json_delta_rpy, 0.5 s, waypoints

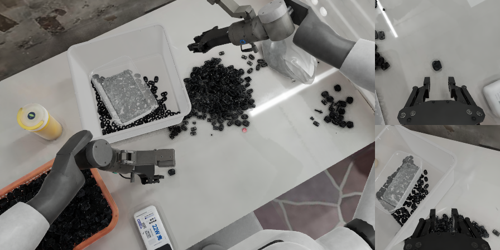R 573 -228 188, 51 50 -70, 47 -84 -26, 28. L 330 20 62, -25 -46 -85, -88 48 0, 31. Camera 163 24 1016, 25 -14 -96, -49 -87 0

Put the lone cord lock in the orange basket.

{"right": {"position": {"x": -5.7, "y": -25.3, "z": 0.3}, "rotation": {"roll": 0.0, "pitch": -0.3, "yaw": 2.6}}, "left": {"position": {"x": -0.1, "y": -0.4, "z": 0.5}, "rotation": {"roll": -0.3, "pitch": -0.4, "yaw": -0.4}, "grip": 0.44}}
